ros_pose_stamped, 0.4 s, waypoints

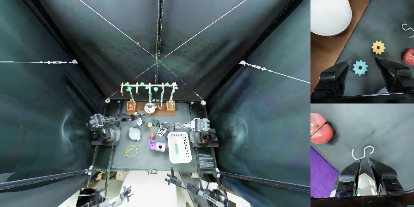R 48 -81 48, 1 0 -100, 83 -56 0, 17. L 168 130 71, 21 -55 -81, -85 -51 12, 59. Camera -217 19 1254, 44 -1 -90, 2 -100 2
right_pose: {position: {x: 0.0480, y: -0.0810, z: 0.0484}, orientation: {x: 0.884, y: 0.467, z: 0.004, w: 0.000}}
right_gripper: {position: 0.0168}
left_pose: {position: {x: 0.1680, y: 0.1302, z: 0.0714}, orientation: {x: 0.838, y: -0.451, z: 0.235, w: 0.199}}
left_gripper: {position: 0.0593}

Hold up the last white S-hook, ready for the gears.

right_pose: {position: {x: 0.0480, y: -0.0810, z: 0.0484}, orientation: {x: 0.885, y: 0.465, z: 0.005, w: -0.002}}
right_gripper: {position: 0.0161}
left_pose: {position: {x: 0.1604, y: 0.1453, z: 0.0581}, orientation: {x: 0.847, y: -0.502, z: 0.126, w: 0.122}}
left_gripper: {position: 0.0602}
